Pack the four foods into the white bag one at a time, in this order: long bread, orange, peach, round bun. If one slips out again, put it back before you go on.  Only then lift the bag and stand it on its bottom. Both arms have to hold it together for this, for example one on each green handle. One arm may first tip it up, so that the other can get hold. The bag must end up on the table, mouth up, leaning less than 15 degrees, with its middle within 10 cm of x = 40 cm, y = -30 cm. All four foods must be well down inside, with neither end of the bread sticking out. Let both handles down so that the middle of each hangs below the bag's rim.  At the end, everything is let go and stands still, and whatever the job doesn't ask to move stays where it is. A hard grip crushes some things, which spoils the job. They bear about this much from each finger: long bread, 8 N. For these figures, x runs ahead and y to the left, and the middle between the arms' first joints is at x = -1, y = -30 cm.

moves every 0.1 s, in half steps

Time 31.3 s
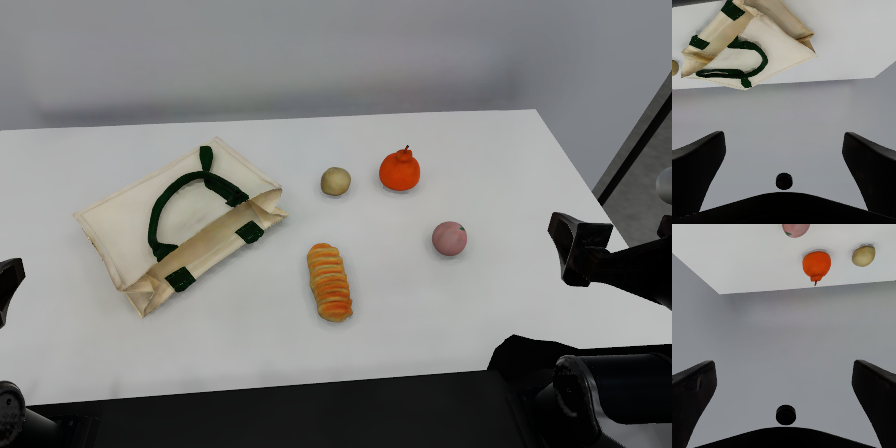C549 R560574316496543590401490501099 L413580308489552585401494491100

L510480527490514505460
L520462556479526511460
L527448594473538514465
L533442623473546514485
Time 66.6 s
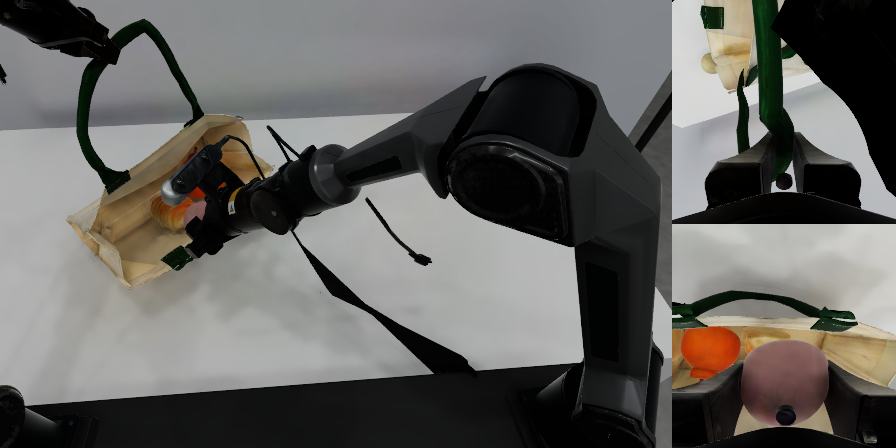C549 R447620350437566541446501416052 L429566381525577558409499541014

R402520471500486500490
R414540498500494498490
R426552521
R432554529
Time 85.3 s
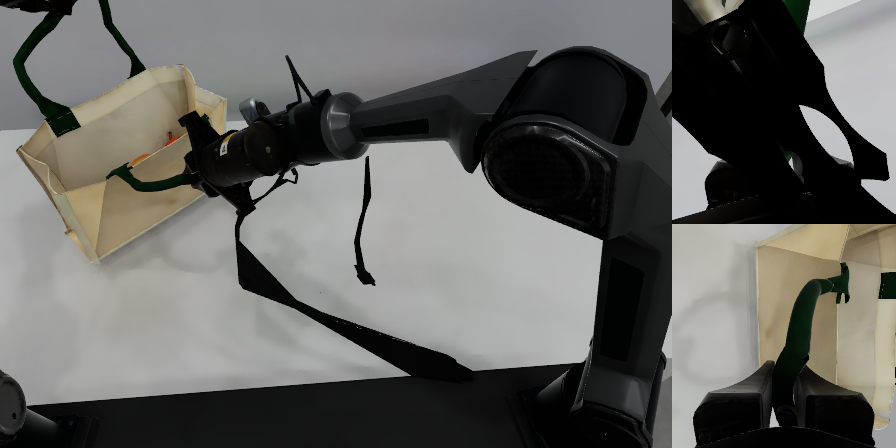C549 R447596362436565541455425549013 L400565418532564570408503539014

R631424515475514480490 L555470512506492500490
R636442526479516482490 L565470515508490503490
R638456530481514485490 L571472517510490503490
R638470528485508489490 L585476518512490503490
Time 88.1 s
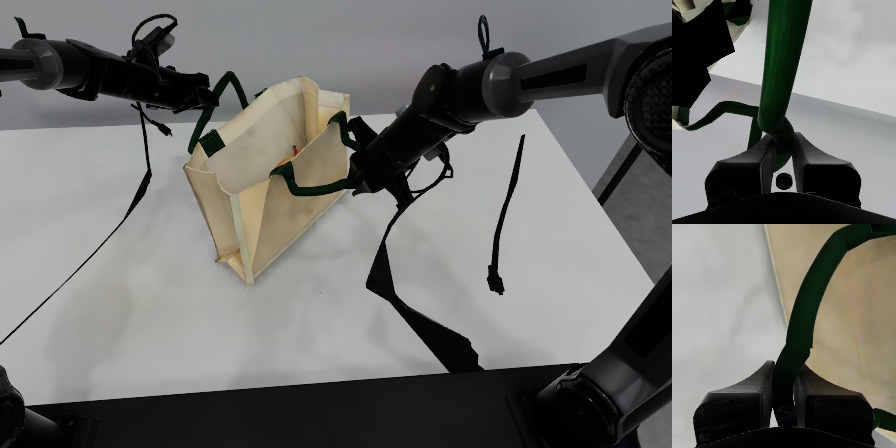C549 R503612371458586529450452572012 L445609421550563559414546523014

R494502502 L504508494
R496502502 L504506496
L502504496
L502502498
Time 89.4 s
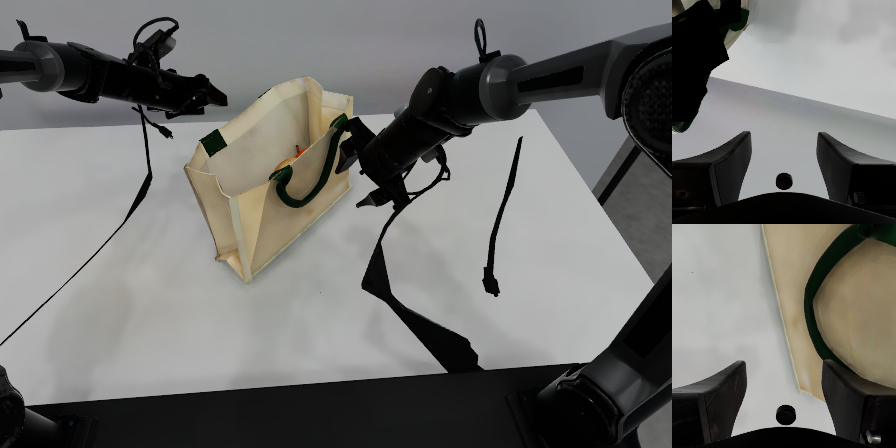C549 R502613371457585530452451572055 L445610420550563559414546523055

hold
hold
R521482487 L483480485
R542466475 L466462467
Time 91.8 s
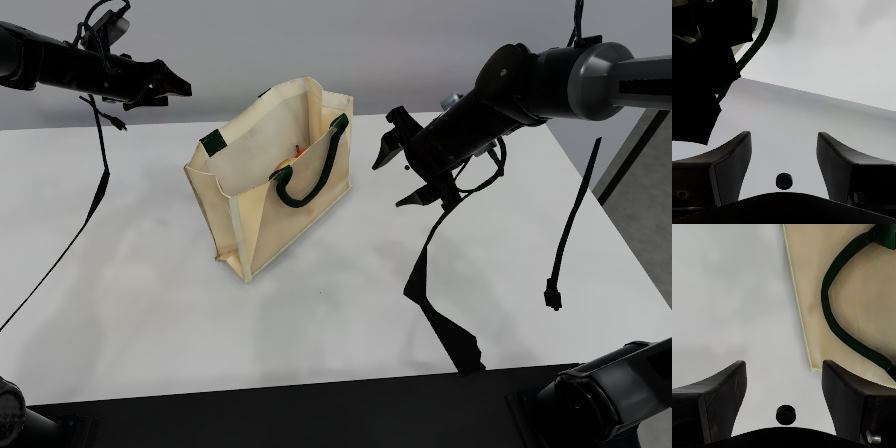C549 R515602361457585529451451572055 L435597409551563559415547523055

hold
hold
hold
hold
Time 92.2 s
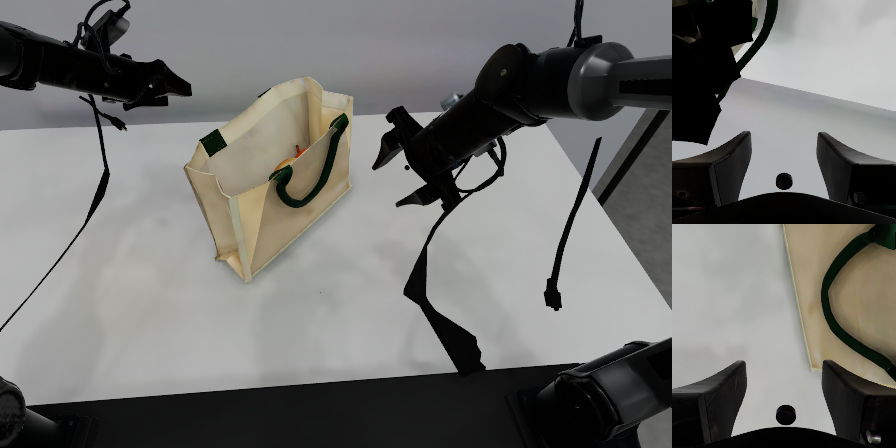C549 R515602361457585529451451572055 L435597409551563559415547523055

hold
hold
hold
hold
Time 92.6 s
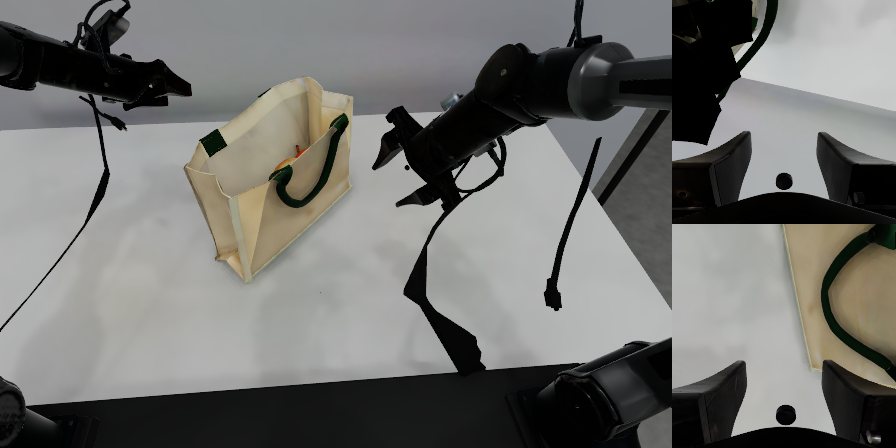C549 R515602361457585529451451572055 L435597409551563559415547523055

done
